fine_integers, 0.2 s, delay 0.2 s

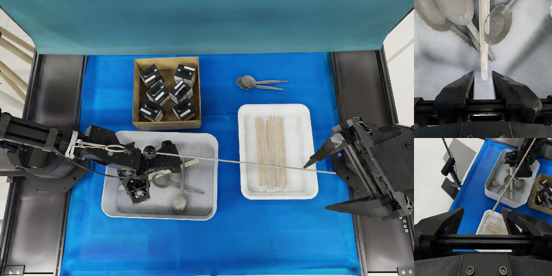R -114 -186 373, -27 68 -69, 93 38 1, 70. L -70 221 70, -9 22 -97, -93 -36 0, 30. Camera -157 6 832, 26 1 -96, 0 -100 -1
-11421,-18569,37342,-13400,-19956,-5860,6958,-6992,22097,6982,-24674,16888,3048,3041

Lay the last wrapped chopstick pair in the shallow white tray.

-11421,-18569,37314,-13411,-19956,-5851,6956,-7317,22983,3158,-24633,16983,3039,3094
